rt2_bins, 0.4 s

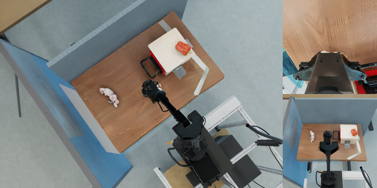R 302 25 41, -5 1 -100, 97 -24 -5, 31. Camera 141 162 1416, 13 -7 -99, -53 -85 -1

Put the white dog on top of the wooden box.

0 147 100 188 129 129 144 255
